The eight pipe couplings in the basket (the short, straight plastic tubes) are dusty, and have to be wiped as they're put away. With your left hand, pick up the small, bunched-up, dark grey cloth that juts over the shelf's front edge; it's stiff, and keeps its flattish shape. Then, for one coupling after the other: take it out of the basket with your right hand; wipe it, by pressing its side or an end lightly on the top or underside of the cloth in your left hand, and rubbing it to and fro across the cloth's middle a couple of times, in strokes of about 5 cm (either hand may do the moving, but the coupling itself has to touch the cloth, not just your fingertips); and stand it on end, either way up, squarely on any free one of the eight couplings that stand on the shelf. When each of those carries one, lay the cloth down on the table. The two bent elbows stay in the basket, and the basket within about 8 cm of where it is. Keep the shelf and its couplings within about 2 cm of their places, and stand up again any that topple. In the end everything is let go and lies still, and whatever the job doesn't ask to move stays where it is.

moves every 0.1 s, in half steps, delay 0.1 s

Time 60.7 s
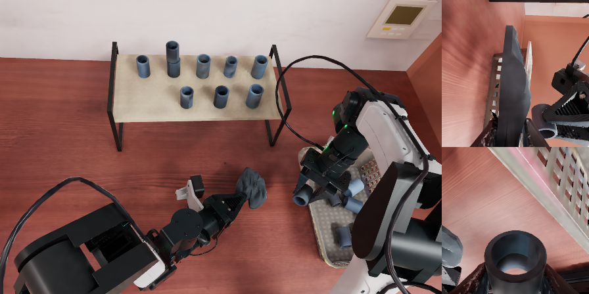C561 R561664312471590467583506444032 L532670313575516564512401511014

R438478510502512499490
R442482511502512499490
R442484511502510499490
R447486511504510501490
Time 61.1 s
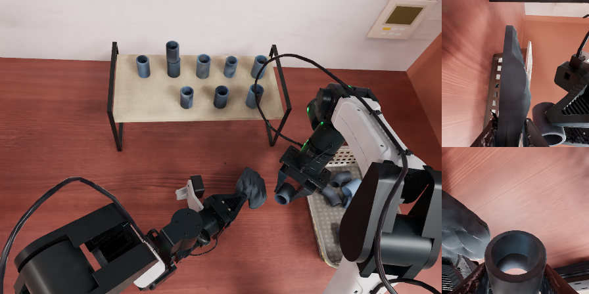C561 R552664312472589464581502442032 L532670313575516564512401511014

R460494511505508503490
R469500508505508503490
R474504504503506503490
R477504499
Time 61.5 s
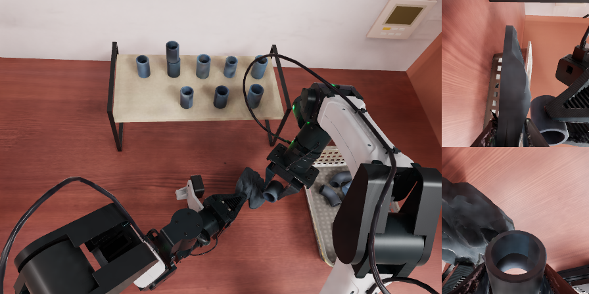C561 R546665313472590466580502440032 L532670313575516564512401511014

R479504501
R479506501
R478506499
R480504498
